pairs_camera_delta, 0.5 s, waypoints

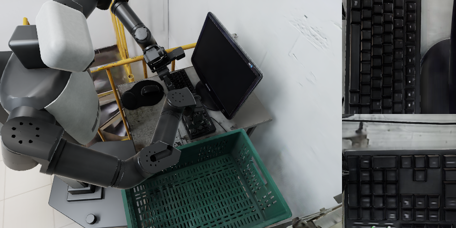R 120 89 1080, 14 48 87, 93 -37 5, 0. L 4 -153 1194, 32 41 85, 34 79 -51, 92. Camera 999, 0 -55 -84

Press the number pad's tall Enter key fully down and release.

R: position x=-1 y=+5 z=+7 rotation rx=+0.0 ry=+0.0 rz=+0.1 | L: position x=+1 y=+0 z=-1 rotation rx=+0.0 ry=-0.2 rz=-0.1
